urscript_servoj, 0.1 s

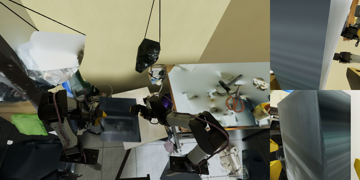R joints 40 96 41 14 -25 51, 265 6 61, 25 76 -60, 13 -64 -76, 94. L joints 16 109 37 -41 69 22, 223 212 26, 12 -94 -33, 8 -32 94, 76. Camera -130 4 916, 55 2 -83, 8 -100 2
servoj([0.6970, 1.6839, 0.7213, 0.2374, -0.4365, 0.8923]) # right
rq_move(0) # right
servoj([0.2717, 1.8999, 0.6504, -0.7129, 1.2056, 0.3776]) # left
rq_move(48) # left

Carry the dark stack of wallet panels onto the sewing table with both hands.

servoj([0.6926, 1.6885, 0.7207, 0.2171, -0.4299, 0.8903]) # right
servoj([0.2844, 1.8943, 0.6517, -0.6832, 1.1565, 0.3628]) # left
rq_move(46) # left
